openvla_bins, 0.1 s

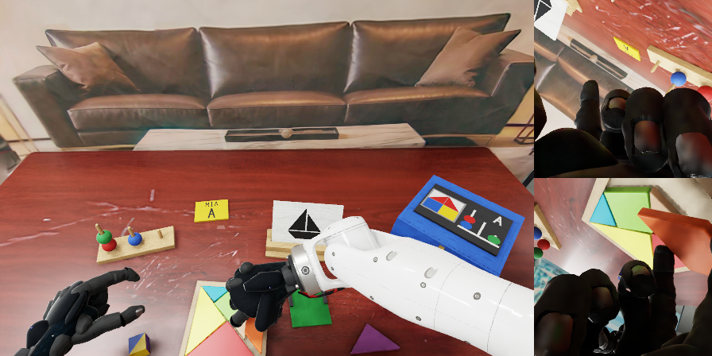R -22 263 553, -2 78 62, 100 6 -5, 31, tips -56 -134 167, -28 -170 163, -30 -151 102, -14 -149 95, -3 -130 70. L -223 204 496, 87 -5 49, -42 -60 69, 49, tips -38 126 204, -19 177 195, -1 133 118, 2 131 100, 14 126 83. Camera 616, 0 -73 -68

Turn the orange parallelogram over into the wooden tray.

128 130 129 130 127 127 30 128 128 128 128 128 128 128 128 128 128 128 128 128 128 128 128 128 128 128 128 128 141 128 128 128 128 128 128 128 128 128 128 128 128 128 128 128
